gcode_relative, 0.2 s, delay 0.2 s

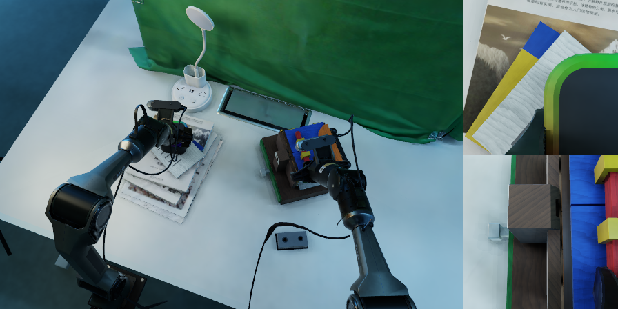R 452 -84 143, 44 30 -84, 57 -82 0, 16. L 428 313 93, 41 9 -91, 23 -97 1, 76. Camera 31 -19 1020, 39 15 -91, 35 -94 0

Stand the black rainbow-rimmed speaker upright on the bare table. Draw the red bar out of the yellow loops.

T1 G91 G1 X-9.5 Y-5.8 Z-0.8 A0.0 B0.0 C0.0 S0.0
T2 G91 G1 X-0.6 Y9.4 Z10.6 A0.0 B0.0 C0.7 S34.9
